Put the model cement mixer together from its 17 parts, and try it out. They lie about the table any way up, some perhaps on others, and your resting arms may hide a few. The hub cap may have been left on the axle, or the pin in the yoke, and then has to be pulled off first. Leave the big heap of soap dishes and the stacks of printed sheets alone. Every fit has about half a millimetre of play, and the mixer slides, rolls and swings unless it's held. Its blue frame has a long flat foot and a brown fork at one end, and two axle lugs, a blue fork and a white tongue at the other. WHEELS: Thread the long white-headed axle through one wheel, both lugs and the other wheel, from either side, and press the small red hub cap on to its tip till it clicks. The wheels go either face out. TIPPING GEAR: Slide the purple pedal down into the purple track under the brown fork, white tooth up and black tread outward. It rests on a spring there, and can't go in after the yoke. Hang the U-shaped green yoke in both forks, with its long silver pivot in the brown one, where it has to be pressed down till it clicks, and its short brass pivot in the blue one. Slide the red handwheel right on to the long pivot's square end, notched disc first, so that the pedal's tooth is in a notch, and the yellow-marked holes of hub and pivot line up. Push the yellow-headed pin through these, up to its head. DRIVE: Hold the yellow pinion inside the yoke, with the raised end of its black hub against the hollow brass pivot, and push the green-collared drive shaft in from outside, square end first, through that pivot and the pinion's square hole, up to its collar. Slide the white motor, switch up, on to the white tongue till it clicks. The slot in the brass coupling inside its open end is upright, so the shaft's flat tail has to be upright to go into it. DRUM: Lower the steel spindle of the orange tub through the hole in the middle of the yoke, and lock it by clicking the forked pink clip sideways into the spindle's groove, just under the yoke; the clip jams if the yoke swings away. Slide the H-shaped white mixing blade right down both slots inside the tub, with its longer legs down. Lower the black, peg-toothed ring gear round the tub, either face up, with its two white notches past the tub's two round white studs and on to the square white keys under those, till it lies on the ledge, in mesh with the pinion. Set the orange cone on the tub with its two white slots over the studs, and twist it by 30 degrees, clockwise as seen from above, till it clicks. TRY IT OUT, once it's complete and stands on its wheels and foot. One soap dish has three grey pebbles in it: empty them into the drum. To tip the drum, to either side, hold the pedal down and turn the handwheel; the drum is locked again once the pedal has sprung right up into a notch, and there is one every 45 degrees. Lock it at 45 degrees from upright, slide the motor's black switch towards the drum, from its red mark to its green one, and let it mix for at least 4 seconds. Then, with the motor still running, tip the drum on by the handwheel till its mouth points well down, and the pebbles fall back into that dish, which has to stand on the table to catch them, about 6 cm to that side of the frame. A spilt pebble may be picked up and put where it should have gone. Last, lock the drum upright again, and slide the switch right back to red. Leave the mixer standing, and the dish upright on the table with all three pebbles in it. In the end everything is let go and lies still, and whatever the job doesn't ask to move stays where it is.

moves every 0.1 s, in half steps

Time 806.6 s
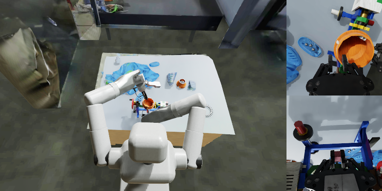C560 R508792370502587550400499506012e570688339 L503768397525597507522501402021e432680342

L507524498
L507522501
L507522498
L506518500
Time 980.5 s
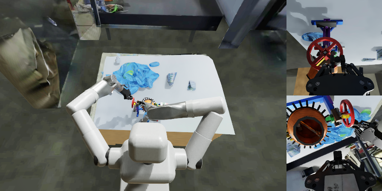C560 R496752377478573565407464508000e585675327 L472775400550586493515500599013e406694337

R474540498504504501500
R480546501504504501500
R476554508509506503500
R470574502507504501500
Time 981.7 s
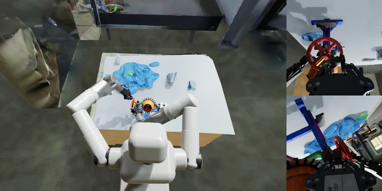C560 R481781379475560576411454507000e561697343 L472775400550586493515500599013e406694337

R503558506
R505554513501504499500e497562509
R503558523504504501500e504574507
R510572518501506499500
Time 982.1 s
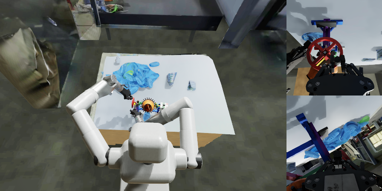C560 R479792381475557578412453506000e559708345 L472775400550586493515500599013e406694337

R510554515501506499500
R503536520e510552498
R504526525e520550497
R511526524
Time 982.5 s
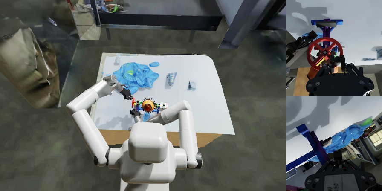C560 R478798385475557579412453506000e559717345 L472775400550586493515500599013e406694337

R511520521
R508516518
R509514517e517532494
R508514515e520536494
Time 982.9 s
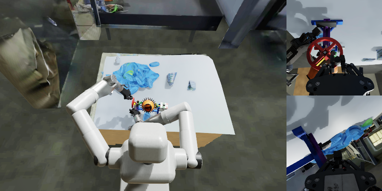C560 R477799387475556579412453506000e560721344 L472775400550586493515500599013e406694337

R513518515
R510516515
R512512511
R511508505e510516495
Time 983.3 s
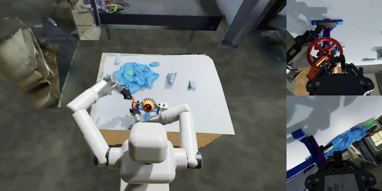C560 R477801389475557579412453507000e561724344 L472775400550586493515500599013e406694337

R510506504e510514495
R513510504
R514508505
R513506504
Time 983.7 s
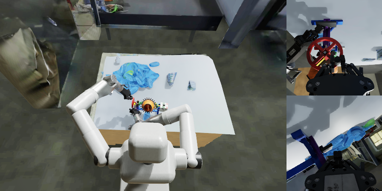C560 R477801389475557579412453507000e562726343 L472775400550586493515500599013e406694337

R513506504
R513506504
R513506504
R513506504
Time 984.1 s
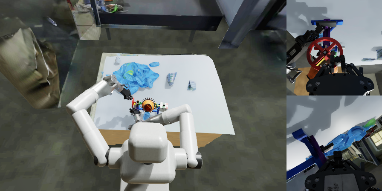C560 R477801389476557579412453507000e563726343 L472775400550586493515500599013e406694337

R509504503
R504504501
hold
hold
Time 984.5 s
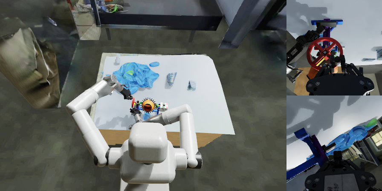C560 R478801390477557579412453508000e563726343 L472775400550586493515500599013e406694337

hold
hold
R501508499
R501512499
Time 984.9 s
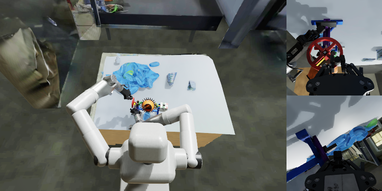C560 R478802390477557579412454508000e563726343 L472775400550586493515500599013e406694337

R500510500
R499508501
R500510500e510526493
R501512499e511528491
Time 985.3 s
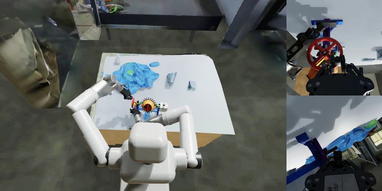C560 R478804390476556579412454507000e563729342 L472775400550586493515500599013e406694337

R504518498
R503516500
R501514499
R503510497
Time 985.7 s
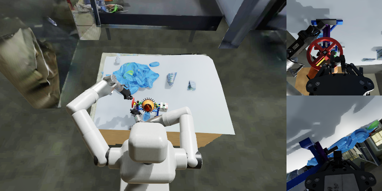C560 R478806390477557579412453507000e564732342 L472775400550586493515500599013e406694337

R503506497e504512496
R503504497e506510497
R503506497
R503504497
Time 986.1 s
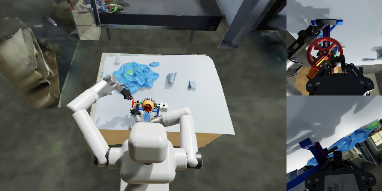C560 R478806390476556579412453507000e564733341 L472775400550586493515500599013e406694337

R503504497
R503504497
R503504497
R503504497
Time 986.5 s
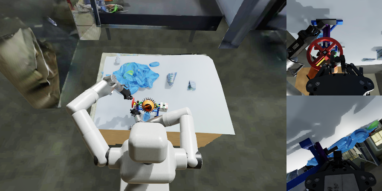C560 R478806390476556579412453507000e564733341 L472775400550586493515500599013e406694337

R501504499
R501504499
R501504499
R501504499
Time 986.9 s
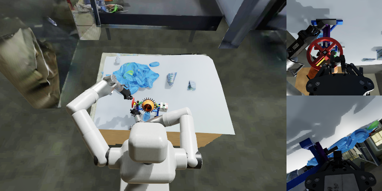C560 R478806390477557579412453507000e564733341 L472775400550586493515500599013e406694337

R501504499
R501504499
hold
hold
